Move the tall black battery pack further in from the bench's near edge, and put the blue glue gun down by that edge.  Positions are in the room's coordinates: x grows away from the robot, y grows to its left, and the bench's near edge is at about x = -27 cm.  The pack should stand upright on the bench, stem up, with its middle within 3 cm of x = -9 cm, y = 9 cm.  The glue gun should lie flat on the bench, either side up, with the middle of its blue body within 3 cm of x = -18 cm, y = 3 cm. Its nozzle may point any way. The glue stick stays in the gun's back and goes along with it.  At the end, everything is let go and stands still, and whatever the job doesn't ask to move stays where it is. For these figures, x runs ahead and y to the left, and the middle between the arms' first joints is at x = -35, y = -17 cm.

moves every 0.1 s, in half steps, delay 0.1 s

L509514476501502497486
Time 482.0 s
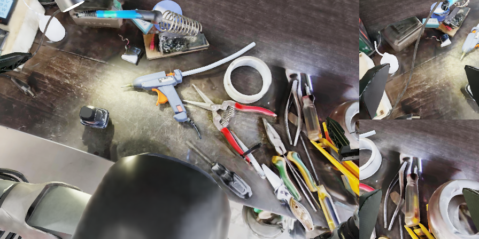C580 R581632276490561579600505508082e564626214 L430614307559562553568498427082e414605245

L518528450505504494486
L518520457506504498493
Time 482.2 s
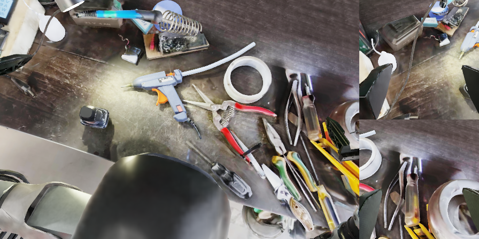C580 R581632276490561579600505508082e564626214 L430616304560560553568496427072e414608244

L521516455506504500500
L523524447506504498500e503524436
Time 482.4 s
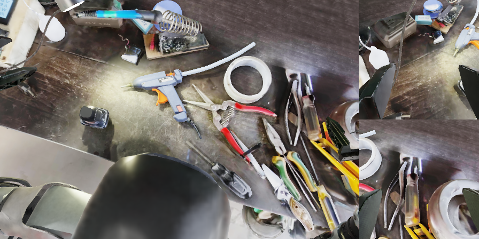C580 R581632276490561579600505508082e564626214 L432618300561559553567497426069e414612239

L522528445505504496500e505522429
L530522444509508495500
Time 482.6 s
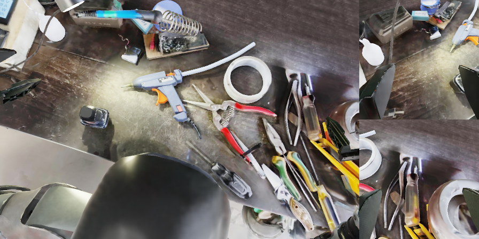C580 R581632276490561579600505508082e564626214 L433621295561558553568496427069e414615234

L532522444511508494500
L528526443508506498500
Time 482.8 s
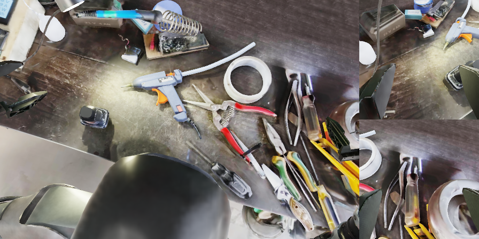C580 R581632276490561579600505508082e564626214 L435624290563555554567496426069e415617228

L527528441506508500500
L526528443506508498500e531510425
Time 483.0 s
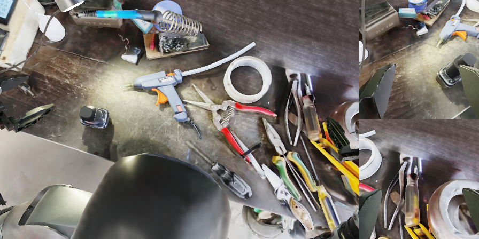C580 R581632276490561579600505508082e564626214 L437626285564553555566497425069e418621222

L523526447506506498500e533500426
L521514466506508498500
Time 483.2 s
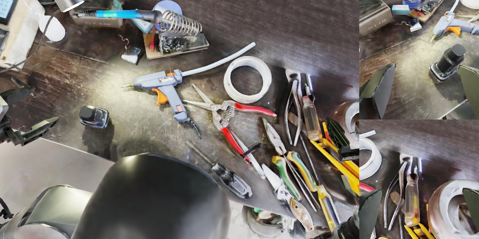C580 R581632276490561579600505508082e564626214 L439629280565552555566498425069e421622216

L519510473505506496500
L515514474
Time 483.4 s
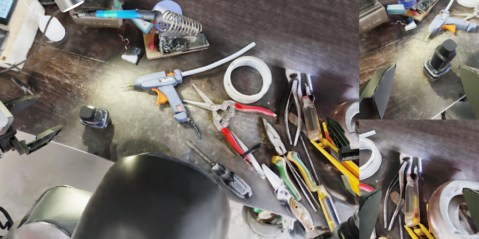C580 R581632276490561579600505508082e564626214 L440630277566550555565499424069e423623212

L512516471499504498500e519486460
L511514475e514478464
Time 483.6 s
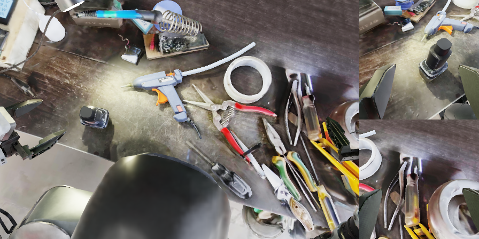C580 R581632276490561579600505508082e564626214 L441631275567549555564499423069e425623209

L510510480
L510506484503502497500
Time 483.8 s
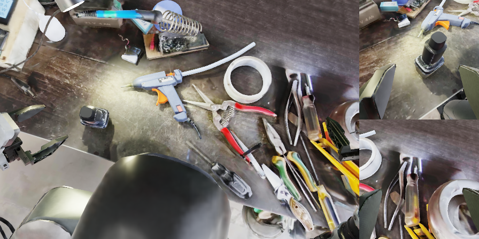C580 R581632276490561579600505508082e564626214 L442632273567550555563499423069e426621207

L509508482
L507510481e511480475
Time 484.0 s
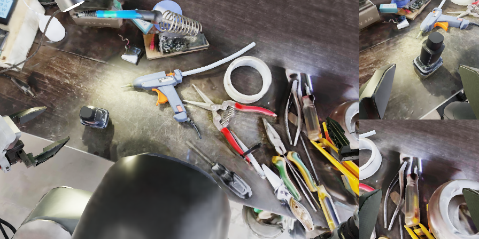C580 R581632276490561579600505508082e564626214 L442633272568548555563500423069e428621205

L507510483497502499500e507474477
L505506490
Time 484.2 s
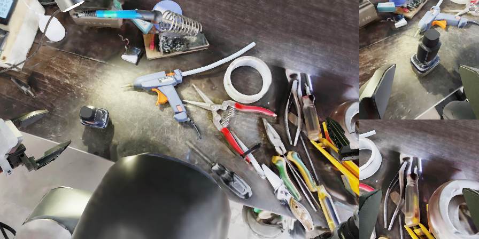C580 R581632276490561579600505508082e564626214 L443634271568549555563500422069e429621204

L505500494
L503500495
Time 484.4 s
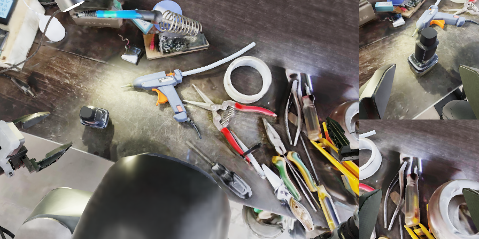C580 R581632276490561579600505508082e564626214 L443634270569548554562500422069e429619203

L501502496
L501502496
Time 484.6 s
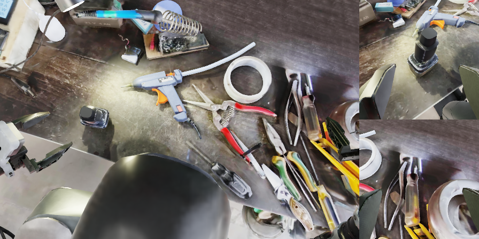C580 R581632276490561579600505508082e564626214 L443634270569548555562500422069e429619202

L501502496
L501502496
L501502496
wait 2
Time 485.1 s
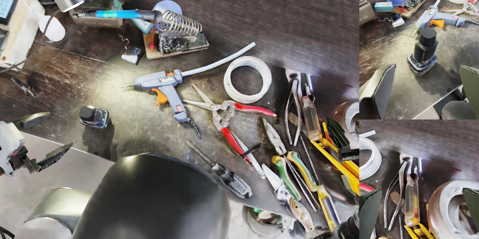C580 R581632276490561579600505508082e564626214 L443634270569548554562499422069e429619202

hold
hold
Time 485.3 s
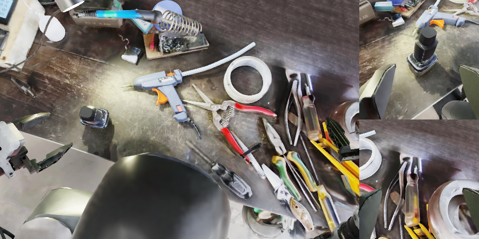C580 R581632276490561579600505508082e564626214 L443634270569548554563499422069e429619202

hold
hold
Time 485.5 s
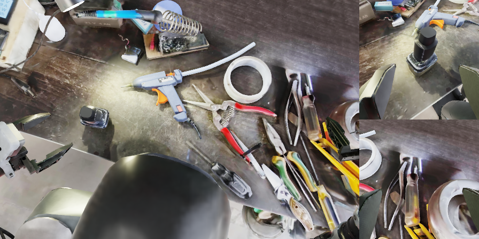C580 R581632276490561579600505508082e564626214 L443634270569548554563499422069e429619202

L519514515500500500488
L534524527500500500488
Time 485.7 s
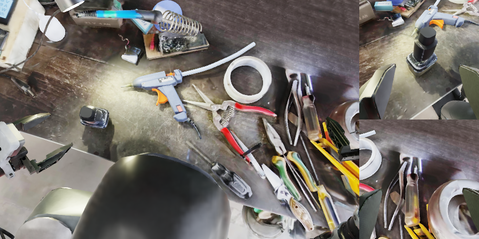C580 R581632276490561579600505508082e564626214 L444634270569548555563499422066e429619202

L539532532498502501493
L528526523
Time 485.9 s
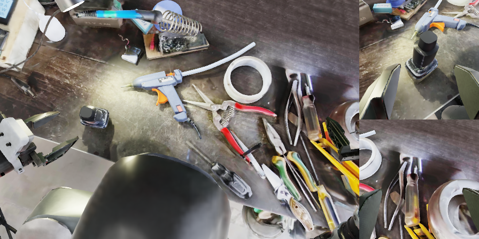C580 R581632276490561579600505508082e564626214 L447636273569547555563498422057e429621203

L523522518
L520518517
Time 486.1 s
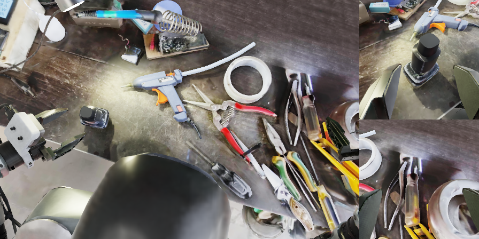C580 R581632276490561579600505508082e564626214 L449639275570547554562498422056e428622205

L520516517
L517514514e490496509
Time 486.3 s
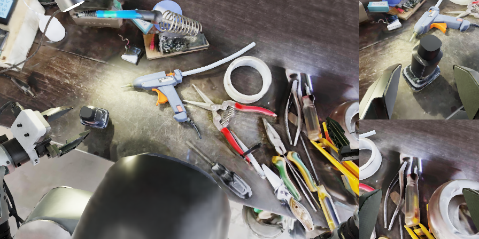C580 R581632276490561579600505508082e564626214 L451640276570547554562498422056e428623206

L514512512e490494507
L516508510
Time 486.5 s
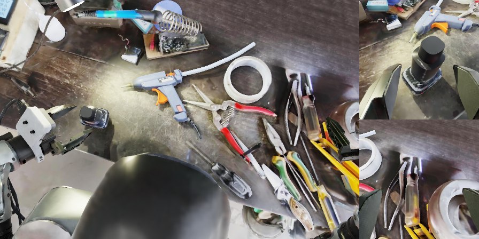C580 R581632276490561579600505508082e564626214 L452641277569548554563498422056e427623207

L516506510
L516506510
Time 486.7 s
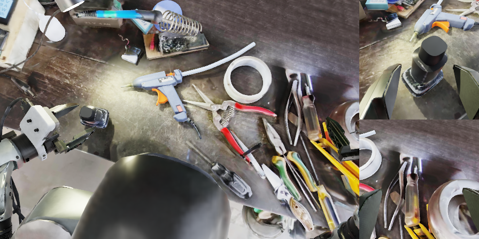C580 R581632276490561579600505508082e564626214 L453642278569549554563498422056e427623207

L511506509
L508504506
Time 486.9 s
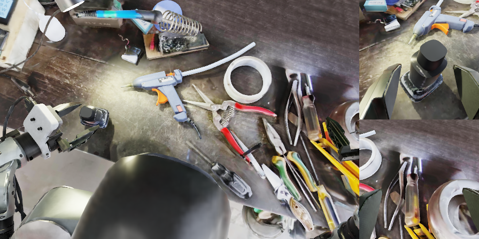C580 R581632276490561579600505508082e564626214 L454643279569548554563497422056e426623208

L503502503
hold
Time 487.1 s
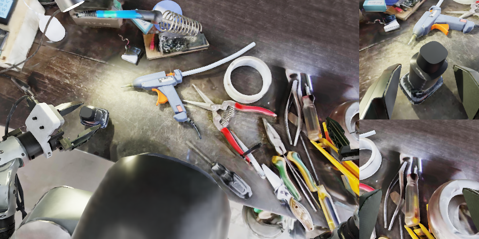C580 R581632276490561579600505508082e564626214 L455643279569548554563497422056e426623208

hold
hold
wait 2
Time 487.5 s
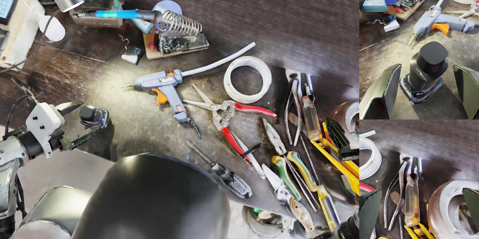C580 R581632276490561579600505508082e564626214 L455643279569548554562498422056e426623208

hold
hold
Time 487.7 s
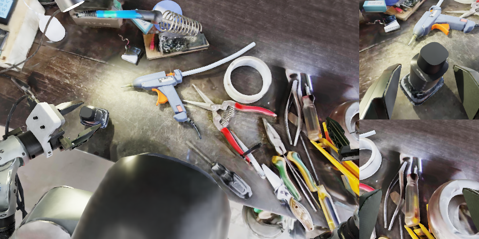C580 R581632276490561579600505508082e564626214 L455643279569548554562498422056e426624209

hold
L502500499500500500460
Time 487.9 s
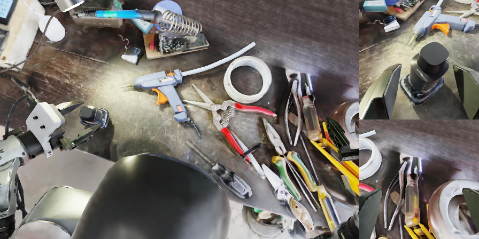C580 R581632276490561579600505508082e564626214 L455643279569548554562498422056e426624209

L502500499502500499460
L502500499500500500460
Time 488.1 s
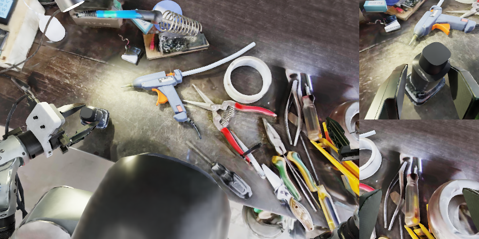C580 R581632276490561579600505508082e564626214 L455643279569548554562498422042e426624209

L502500499500500500460
L500500500500500500460
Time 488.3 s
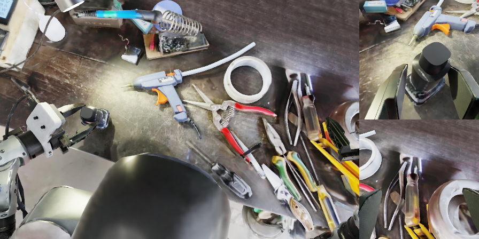C580 R581632276490561579600505508082e564626214 L455643279569548554562499422042e426624209

L500476500
L501452502
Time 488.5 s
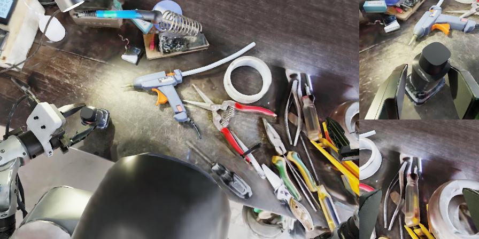C580 R581632276490561579600505508082e564626214 L455643279569549554562498422042e426623209

L498434521
L494434542
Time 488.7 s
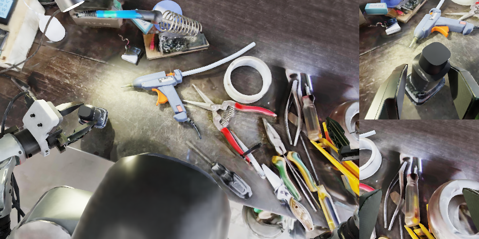C580 R581632276490561579600505508082e564626214 L455639280569549553562499421042e424622211

L493458536
L491480518501494496490
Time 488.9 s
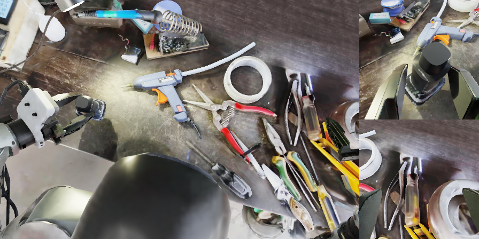C580 R581632276490561579600505508082e564626214 L455634283569550552561499421042e420620215

L495492504e499492496
L497492503e499492496
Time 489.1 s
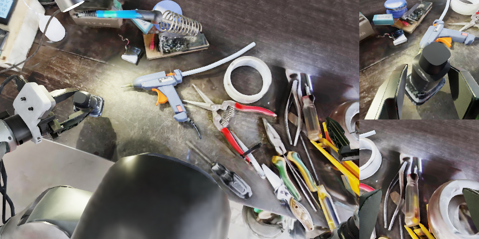C580 R581632276490561579600505508082e564626214 L454633284569550553562498421042e419620217

L499492503
L499492504
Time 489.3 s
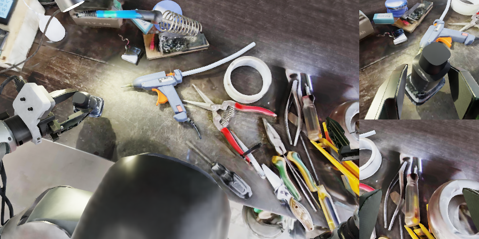C580 R581632276490561579600505508082e564626214 L454633284569550553562497422042e419619216

L499492503
L499492503
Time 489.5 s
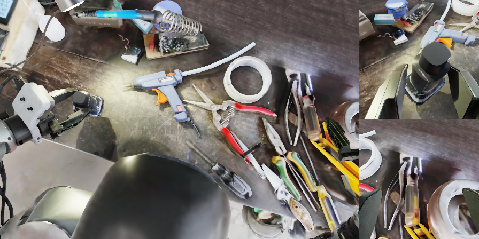C580 R581632276490561579600505508082e564626214 L454633284569549554563498422042e419619217

L499494503
L499494503
L497494503
L497494503
L497494503
L497494503
L499494503
L494496533503492501490
L488498562503486501490
L484502581499480498490
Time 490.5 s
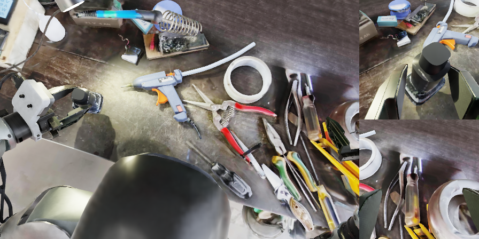C580 R581632276490561579600505508082e564626214 L454632288567549556564500423042e418619219

L486504555497482497490
L488514554497482497490
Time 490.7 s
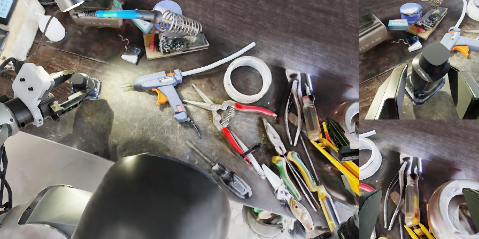C580 R581632276490561579600505508082e564626214 L453632294564549559568500427042e416619225

L488518554499484498490
L490518560502486499490
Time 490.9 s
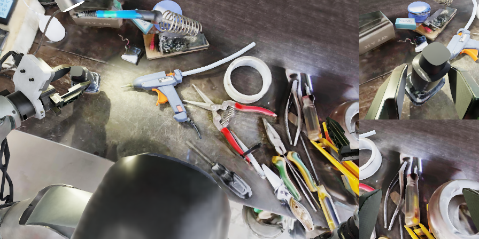C580 R581632276490561579600505508082e564626214 L452634299562549561571498430042e416620228

L490516547502488499490
L493520530502492499490
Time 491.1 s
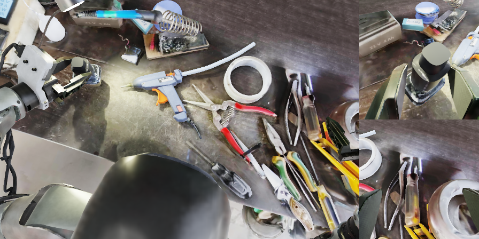C580 R581632276490561579600505508082e564626214 L451636303559549564574497433042e416621231

L497522516
L497520511
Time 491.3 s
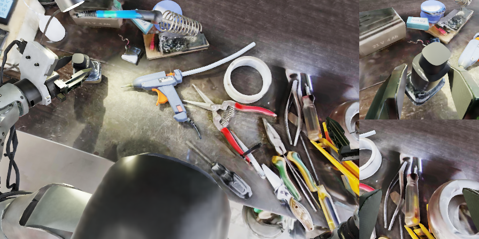C580 R581632276490561579600505508082e564626214 L450639305558550564576497435042e416622233

L499512511
L499508509
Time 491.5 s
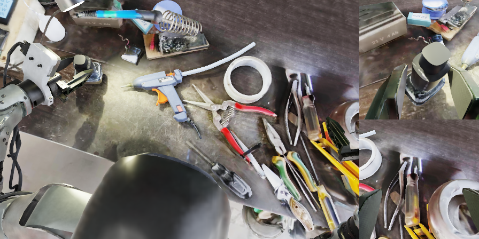C580 R581632276490561579600505508082e564626214 L450641306557550565576497435042e417622232

L502506508
L502506508
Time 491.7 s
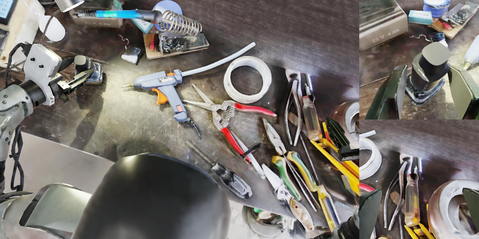C580 R581632276490561579600505508082e564626214 L450643306557551565576497435042e417623232

L502508508504498501490
L500508506
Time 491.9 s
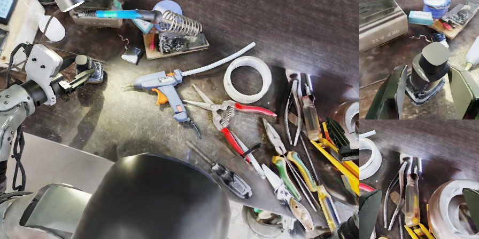C580 R581632276490561579600505508082e564626214 L450643306557549565576498435042e417623232

L499506503
L498506501
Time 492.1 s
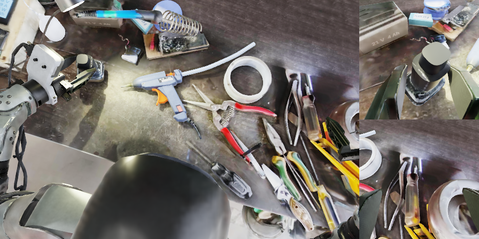C580 R581632276490561579600505508082e564626214 L451643307557548566576499435042e418624232

L496506499
L496506499
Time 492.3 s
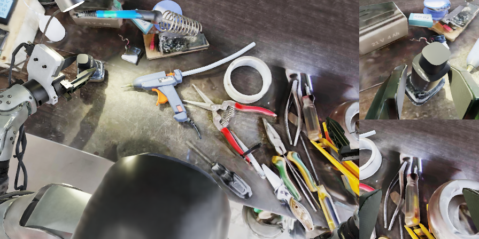C580 R581632276490561579600505508082e564626214 L451643307558548566576499435042e418624233

L496506501
L496506499
L496506499
L496506499
L496506499
L496506499
L496506499
L497504499
L498504501
L498504501
L498504501500500500523
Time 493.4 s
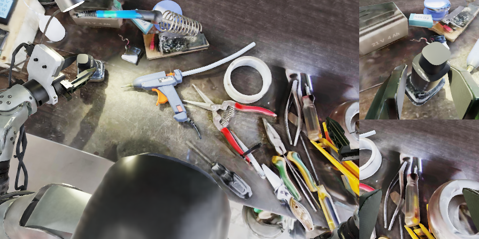C580 R581632276490561579600505508082e564626214 L451643307557548566576499435042e418624232

L497504499500500500523
L497502499500500500518
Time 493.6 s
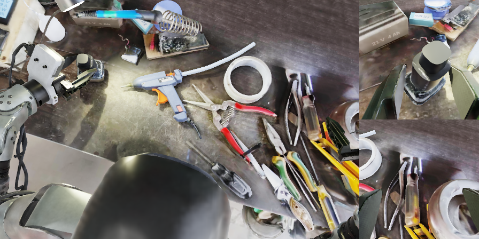C580 R581632276490561579600505508082e564626214 L450644307557549566576499436053e418624232

L503492501
L503490503
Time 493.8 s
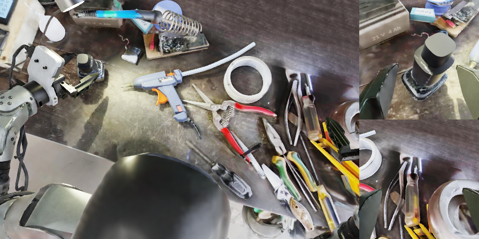C580 R581632276490561579600505508082e564626214 L450645307556550566577498436063e418624232

L503490503
L503492503
L487488479
L469484455
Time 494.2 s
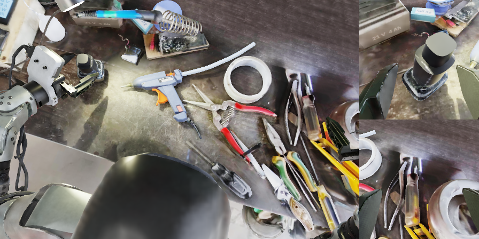C580 R581632276490561579600505508082e564626214 L449645306556550566577498436063e418624231

L463476451506504498500
L496472449510514499500
